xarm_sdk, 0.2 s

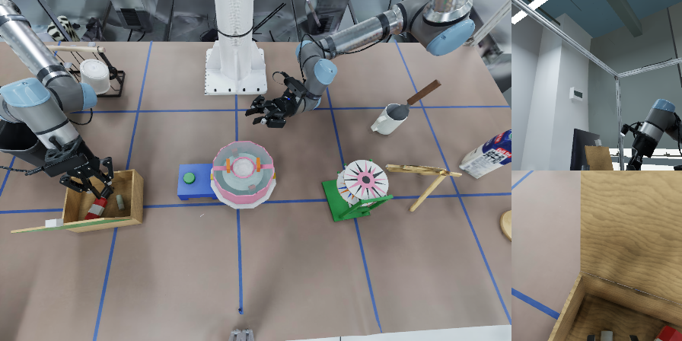R 584 -400 120, 48 23 -85, 43 -90 0, 33. L 386 46 199, 52 -77 37, -83 -56 2, 36. Camera 852 -1 823, -41 6 -91, 6 100 4
right.set_servo_cartesian([584.0, -399.7, 120.4, 179.9, -32.1, 25.6])
right.set_gripper_position(324)
left.set_servo_cartesian([386.2, 46.1, 199.4, 2.4, -68.1, 121.5])
left.set_gripper_position(345)

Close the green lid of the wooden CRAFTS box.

right.set_servo_cartesian([580.1, -400.9, 143.0, 179.8, -32.1, 25.7])
right.set_gripper_position(329)
left.set_servo_cartesian([386.2, 46.2, 199.3, 2.4, -68.2, 121.5])
left.set_gripper_position(348)
